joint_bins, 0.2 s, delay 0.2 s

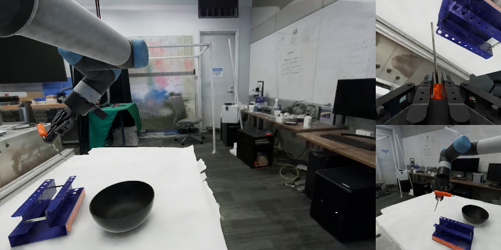R joints -183 -55 59 -64 -56 29, 634 241 229, -37 58 -72, -70 -69 -19, 12. Camera 110 -224 367, 97 7 -21, 6 -100 -4

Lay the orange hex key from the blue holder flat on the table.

127 120 153 83 109 100 0
